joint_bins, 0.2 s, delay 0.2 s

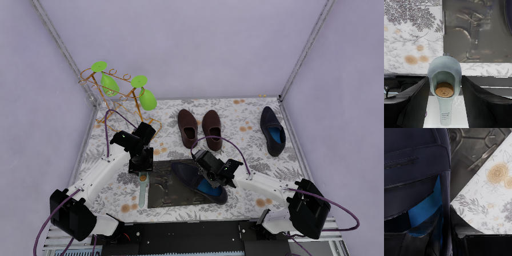R joints 50 81 51 -37 10 6, 201 -103 91, 39 19 -90, 66 -75 12, 8. L joints -28 83 76 -75 -4 -29, 212 189 163, 15 2 -99, 4 -100 -1, 42. Camera -123 -7 973, 56 -1 -83, -2 -100 0

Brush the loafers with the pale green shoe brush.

128 129 128 128 128 128 0 128 128 128 128 128 128 0
